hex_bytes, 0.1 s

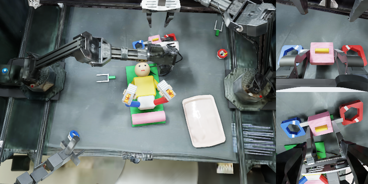R 96 769 526, 0 98 -18, 100 0 1, 54. L 94 859 497, -21 69 69, 97 3 26, 53. Camera 909, 1 96 28, 100 -1 0

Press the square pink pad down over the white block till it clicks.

7B28897837FF83378F20A7FD800806800800800D4F
